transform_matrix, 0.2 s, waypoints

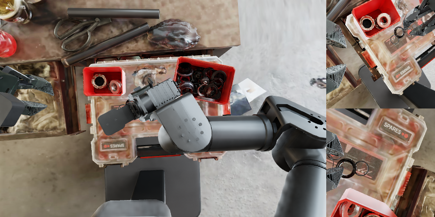R 242 0 47, -10 29 -95, 90 44 3, 20. L 276 213 172, -17 -26 -95, -84 54 0, 31. Camera 260 -83 769, -3 0 -100, -4 -100 0
right matrix: -0.424 0.900 -0.105 0.242 0.853 0.435 0.288 0.000 0.305 0.033 -0.952 0.047; gripper: 0.020
left matrix: -0.517 -0.839 -0.171 0.276 -0.797 0.544 -0.261 0.213 0.312 0.001 -0.950 0.172; gripper: 0.031

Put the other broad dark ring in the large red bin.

right matrix: -0.424 0.899 -0.114 0.237 0.851 0.438 0.288 0.006 0.309 0.026 -0.951 0.026; gripper: 0.000
left matrix: -0.530 -0.831 -0.170 0.276 -0.789 0.556 -0.259 0.213 0.310 -0.004 -0.951 0.172
